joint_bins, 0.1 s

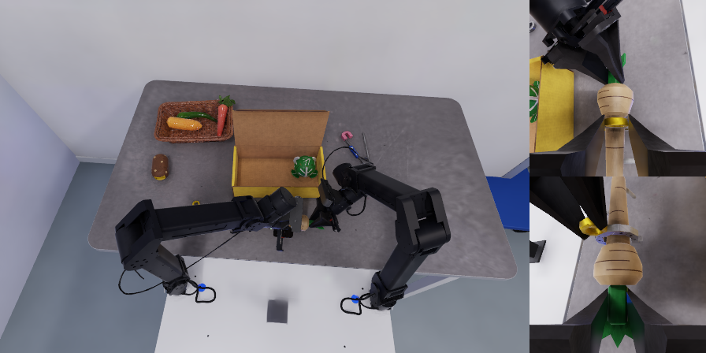R joints 20 99 59 -57 -46 -72, 205 -97 59, -36 63 -69, 92 10 -39, 19. L joints -62 86 54 -21 1 36, 188 -34 101, 27 -54 -80, -95 1 -33, 24. Camera -160 45 957, 50 2 -86, 7 -100 2

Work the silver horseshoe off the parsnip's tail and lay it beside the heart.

128 127 127 129 127 129 0 132 122 124 125 131 131 0
